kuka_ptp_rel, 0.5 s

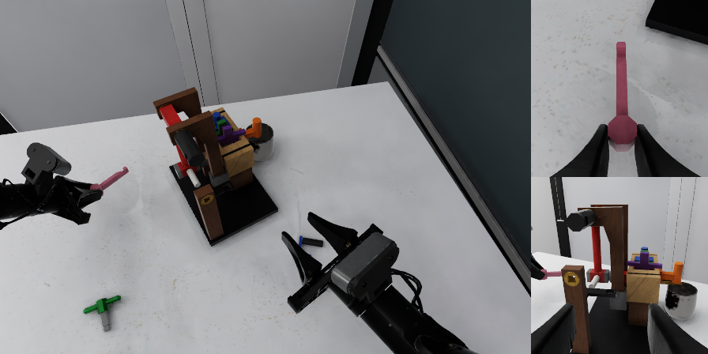R joints 25 76 -8 -6 -63 8, 279 -140 219, 86 50 -5, 50 -87 0, 44. L joints 9 122 -79 -63 41 92, 500 242 80, 50 -51 -70, -72 -69 -1, 17. Camera 81 -54 646, 57 -9 -81, -16 -99 0

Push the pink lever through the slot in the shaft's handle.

R: GRIP(44.9)
L: PTP_REL {A1 -4.27, A2 -14.38, A3 2.61, A4 4.63, A5 10.07, A6 -6.93}
L: GRIP(0.0)
